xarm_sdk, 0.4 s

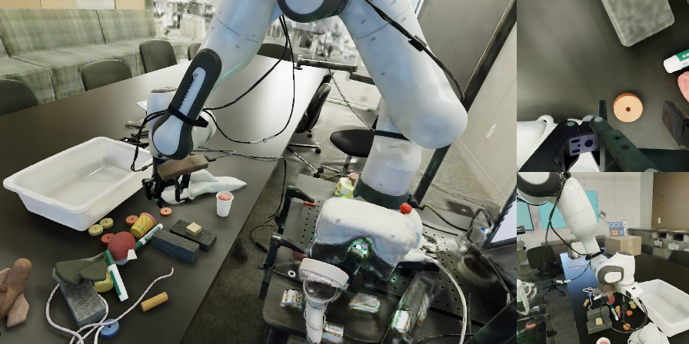R 561 41 61, -2 2 -100, 55 84 1, 54. Camera 181 675 644, 16 -84 -52, -95 -28 16
arm.set_servo_cartesian([561.2, 40.9, 61.0, 179.6, -1.7, 146.8])
arm.set_gripper_position(541)

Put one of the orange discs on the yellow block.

arm.set_servo_cartesian([577.8, 34.8, 50.4, 180.1, -0.1, 141.7])
arm.set_gripper_position(542)
